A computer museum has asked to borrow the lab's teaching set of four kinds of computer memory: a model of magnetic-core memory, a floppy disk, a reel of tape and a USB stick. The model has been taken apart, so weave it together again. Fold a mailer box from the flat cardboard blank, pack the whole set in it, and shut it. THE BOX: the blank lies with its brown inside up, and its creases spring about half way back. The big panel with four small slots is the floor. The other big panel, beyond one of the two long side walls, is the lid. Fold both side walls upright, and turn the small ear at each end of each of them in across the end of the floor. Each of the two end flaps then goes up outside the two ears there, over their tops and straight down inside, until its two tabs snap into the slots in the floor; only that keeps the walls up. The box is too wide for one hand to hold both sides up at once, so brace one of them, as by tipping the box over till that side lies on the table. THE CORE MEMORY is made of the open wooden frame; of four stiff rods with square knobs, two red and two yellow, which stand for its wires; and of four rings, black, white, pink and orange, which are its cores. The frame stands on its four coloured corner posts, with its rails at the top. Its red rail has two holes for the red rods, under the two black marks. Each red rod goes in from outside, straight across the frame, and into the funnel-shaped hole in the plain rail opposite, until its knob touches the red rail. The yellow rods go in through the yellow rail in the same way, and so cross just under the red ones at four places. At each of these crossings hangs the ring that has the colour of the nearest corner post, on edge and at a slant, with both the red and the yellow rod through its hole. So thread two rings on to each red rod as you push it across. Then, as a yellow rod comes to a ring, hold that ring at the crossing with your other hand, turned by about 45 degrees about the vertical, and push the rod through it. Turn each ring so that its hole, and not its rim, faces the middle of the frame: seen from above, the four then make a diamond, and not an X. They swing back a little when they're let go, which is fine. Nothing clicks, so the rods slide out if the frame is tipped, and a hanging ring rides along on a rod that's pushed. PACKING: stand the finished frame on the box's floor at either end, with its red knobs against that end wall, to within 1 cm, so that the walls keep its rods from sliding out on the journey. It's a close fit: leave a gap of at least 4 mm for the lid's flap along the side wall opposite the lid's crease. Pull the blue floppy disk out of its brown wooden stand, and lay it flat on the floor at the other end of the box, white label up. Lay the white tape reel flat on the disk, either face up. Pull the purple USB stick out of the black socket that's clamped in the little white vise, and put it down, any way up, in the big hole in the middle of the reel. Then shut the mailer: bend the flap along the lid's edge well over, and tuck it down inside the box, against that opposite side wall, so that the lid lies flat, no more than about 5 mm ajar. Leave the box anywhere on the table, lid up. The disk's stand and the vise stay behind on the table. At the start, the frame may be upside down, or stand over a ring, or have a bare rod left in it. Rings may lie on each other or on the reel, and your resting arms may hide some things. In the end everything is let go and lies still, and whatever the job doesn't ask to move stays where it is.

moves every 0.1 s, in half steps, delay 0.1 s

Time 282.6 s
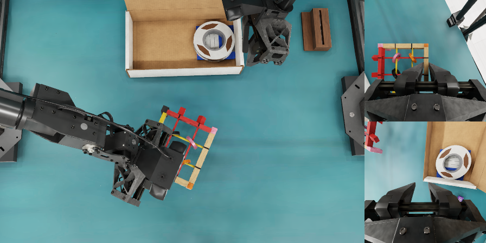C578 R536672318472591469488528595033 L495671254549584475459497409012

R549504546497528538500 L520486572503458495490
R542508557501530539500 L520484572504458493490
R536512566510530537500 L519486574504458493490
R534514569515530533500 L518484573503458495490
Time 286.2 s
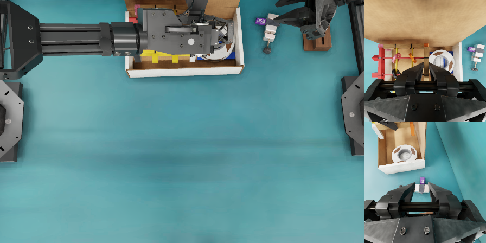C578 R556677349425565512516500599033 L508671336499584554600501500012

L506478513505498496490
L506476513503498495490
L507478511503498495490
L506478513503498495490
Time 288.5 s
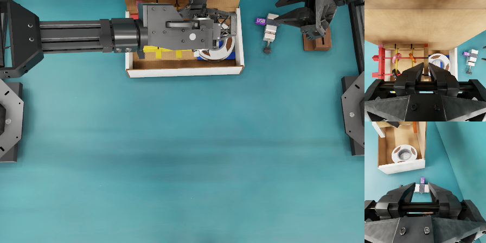C578 R556677349425565512516500599033 L510668338501583556600497502012

L493540500
L491550499
L493558500
L491564499498502506490
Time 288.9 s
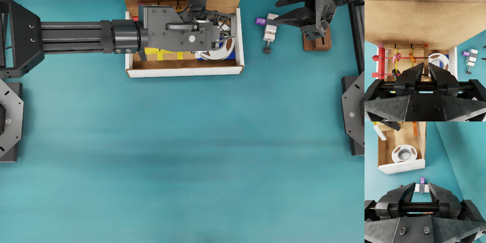C578 R556677349425565512516500599033 L510671338502583556600495503012

L491564499498502506490
L490550501498500506490
L488550500500500507490
L488548500500500507490
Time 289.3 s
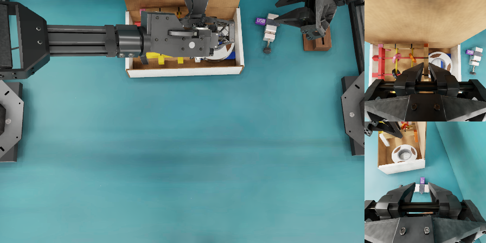C578 R556677349425565512516500599033 L511676338503583556600495502012

L488550500497500508490
L489542498497500508490
L488536500498500506490
L488532500498500506490
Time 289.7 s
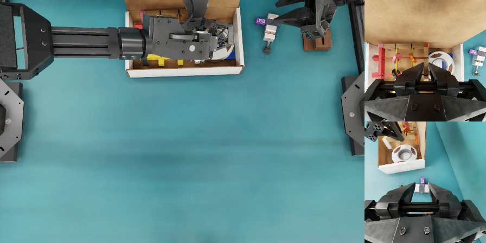C578 R556677349425565512516500599033 L511679338503583556600495502012

L482530498498500506490
L477528499500500507490
L474526500500500507490
L476518501
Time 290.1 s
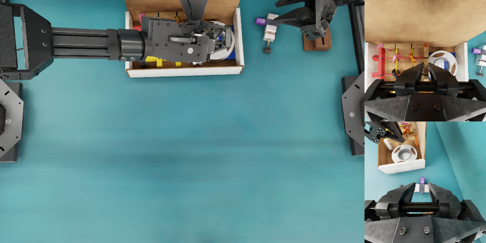C578 R556677349425565512516500599033 L509682338502583556600496502012

L481512500
L488508500
L491506499
L491508499
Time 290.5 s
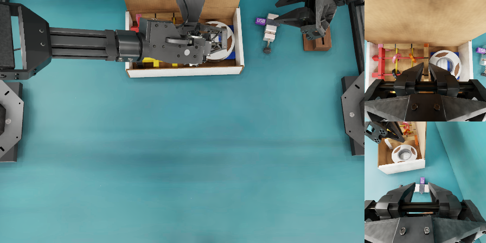C578 R556677349425565512516500599033 L508683338502583556600497502012

L491508499
L491508499
L493506500
L496504500
L497504501
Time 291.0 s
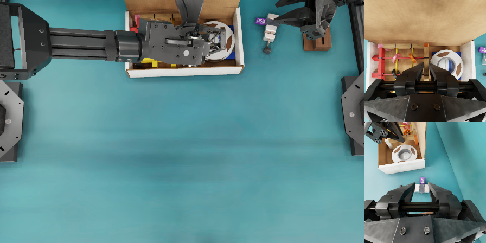C578 R556677349425565512516500599033 L507684338501583556600498502012

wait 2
L499502502500498500514
L499502502500498500513
L498500499500500500511
hold
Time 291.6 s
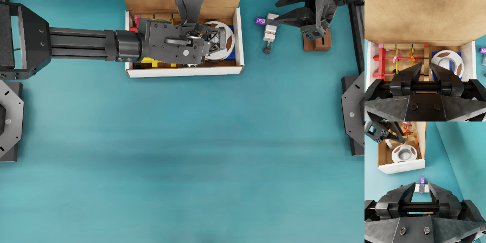C578 R556677349425565512516500599033 L506684338500583556600498502023

hold
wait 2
L502464475
L503430450497502501500
L508440446495520504500
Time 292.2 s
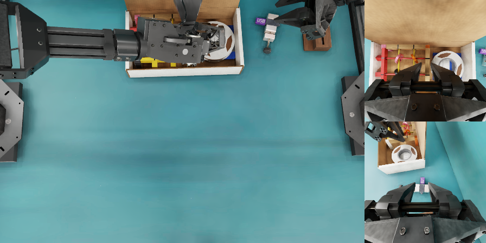C578 R556677349425565512516500599033 L505681337499583556600499503024

L517466451491538506500
L516488467490544508500
L511500476489544510500
L509504478489544510500
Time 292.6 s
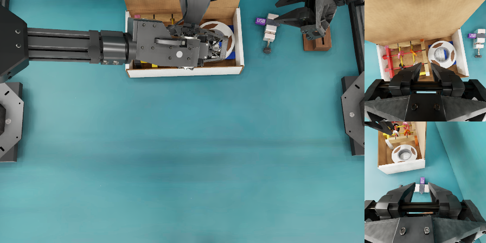C578 R556677349425565512516500599033 L507674330507585552598503482024

L509506482489542510500
L507504485489542510500
L508506484487542509500
L509504482487542509500
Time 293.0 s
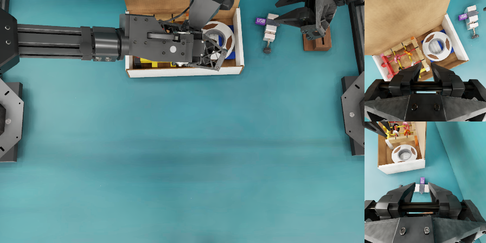C578 R556677349425565512516500599033 L509674327515589543589507455024

L508504484487542509500
L507504481487542509500
L509504482487542509500
L509502482487542509500
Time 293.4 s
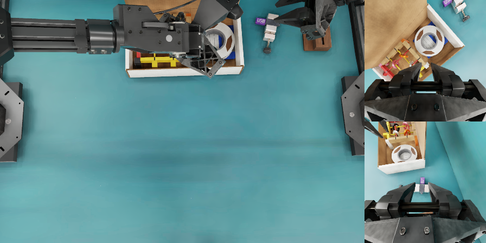C578 R556677349425565512516500599033 L510675324519593532572509432024

L512502481487542509500
L513500482489540507500
L516498482489540507500
L516502482489540507500
